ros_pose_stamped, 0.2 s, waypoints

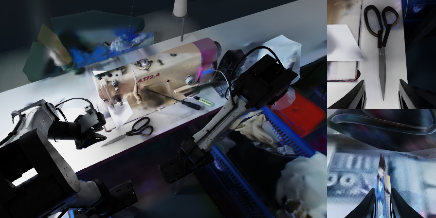R 196 -554 14, 78 5 -62, 4 -100 -2, 19. L 217 88 101, 0 -64 -77, -100 -2 2, 40. Camera -126 2 703, 47 -24 -85, -44 -90 0
right_pose: {position: {x: 0.1965, y: -0.5537, z: 0.0144}, orientation: {x: -0.900, y: -0.015, z: -0.435, w: 0.018}}
right_gripper: {position: 0.0194}
left_pose: {position: {x: 0.2174, y: 0.0880, z: 0.1005}, orientation: {x: 0.672, y: -0.658, z: 0.237, w: 0.244}}
left_gripper: {position: 0.0398}

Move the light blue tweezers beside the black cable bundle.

right_pose: {position: {x: 0.1960, y: -0.5528, z: 0.0144}, orientation: {x: -0.901, y: -0.014, z: -0.434, w: 0.021}}
right_gripper: {position: 0.0443}
left_pose: {position: {x: 0.2173, y: 0.0886, z: 0.1007}, orientation: {x: 0.672, y: -0.657, z: 0.237, w: 0.245}}
left_gripper: {position: 0.0397}
